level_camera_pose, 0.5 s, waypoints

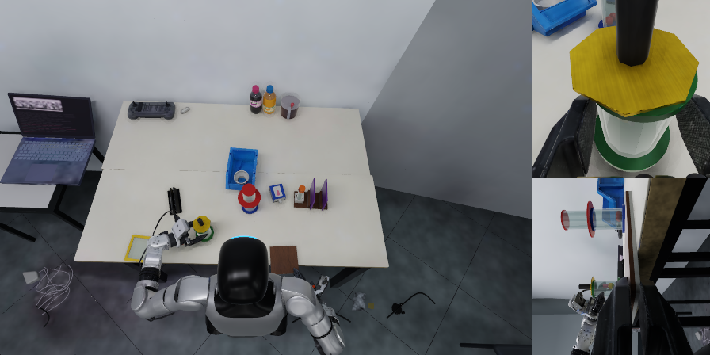R 136 1126 212, -52 0 85, 0 100 0, 6. L -215 1057 351, 80 36 48, 52 -2 -85, 52. Camera 1129, 2 88 48, 100 -2 0
R534781303448500585500600500006 L446764338580536548552498415052

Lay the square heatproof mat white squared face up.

R534779304448500585502600501000 L446764338580536548552498415011
